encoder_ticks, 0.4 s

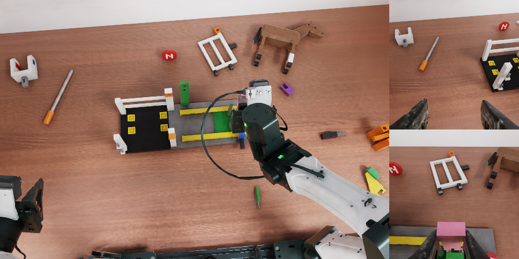R joints 30 83 39 12 24 16, 381 -103 167, 88 5 -48, 4 -100 -2, 19. L joints 77 60 52 -72 63 79, 186 379 256, 89 -13 -45, -14 -99 0, 40. Camera 49 61 910, 33 -4 -94, -8 -100 1
2386,2991,2497,2187,2317,2226,19,2920,2734,2643,1234,2770,2945,40

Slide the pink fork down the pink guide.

2387,3017,2490,2202,2325,2229,6,2920,2734,2643,1234,2770,2945,40
